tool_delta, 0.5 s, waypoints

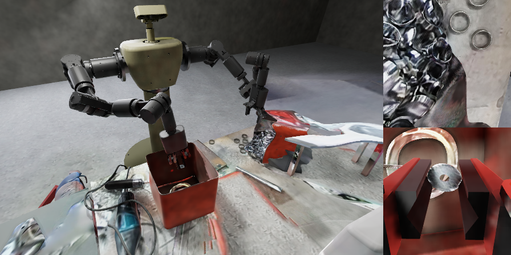R -46 643 649, 15 98 11, 92 -18 34, 19. L 353 618 992, 0 100 7, -50 -6 86, 78. Camera 821, 0 56 83, 100 0 0

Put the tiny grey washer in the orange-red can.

R492480591501500500498
